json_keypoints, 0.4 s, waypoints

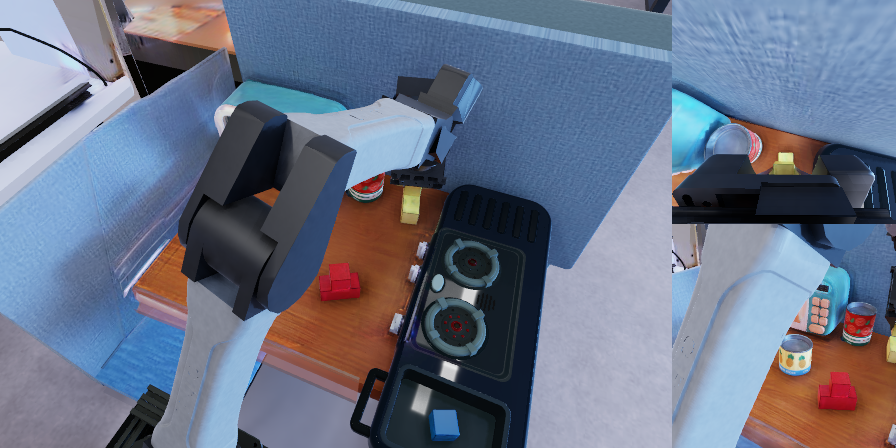R 520 -95 71, 65 16 -74, 24 -97 1, 25. Camera 11 -168 592, 57 24 -79, 39 -92 0
{"arm": {"points": [441.2, -113.8, 159.3, 514.3, -73.1, 70.4, 525.2, -116.9, 70.8]}}

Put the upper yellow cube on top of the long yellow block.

{"arm": {"points": [439.7, -114.5, 149.5, 513.2, -79.4, 59.7, 521.2, -112.9, 59.8]}}
